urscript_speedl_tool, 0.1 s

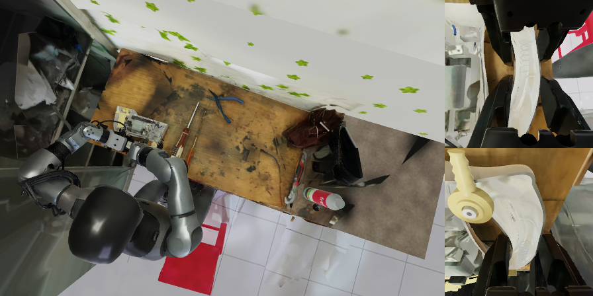R -320 910 59, -30 95 10, -30 1 -95, 27. L -346 901 68, 59 77 -26, -38 -2 -92, 28. Camera 940, 0 100 7, 100 0 0

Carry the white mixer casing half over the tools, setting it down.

speedl(in_tool([0.001, -0.005, -0.006, 0.00, 0.00, 0.00]), a=5) # right
rq_move(255) # right
speedl(in_tool([0.000, 0.000, 0.000, 0.00, 0.00, 0.00]), a=5) # left
rq_move(255) # left
